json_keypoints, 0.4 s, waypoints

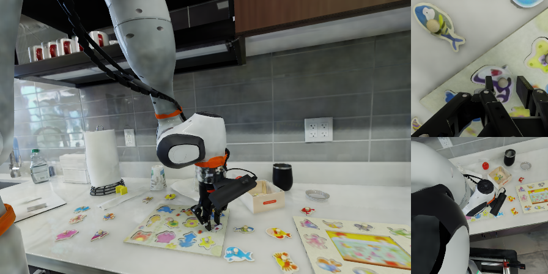R 425 -90 27, 17 11 -98, -89 45 -10, 30. Camera -8 -313 352, 88 46 -11, 46 -89 -7
{"arm": {"points": [405.2, -103.4, 144.4, 447.2, -100.9, 29.2, 402.9, -78.5, 24.4]}}

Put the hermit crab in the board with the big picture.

{"arm": {"points": [406.8, -102.3, 161.2, 451.3, -101.3, 46.1, 400.7, -75.6, 40.9]}}
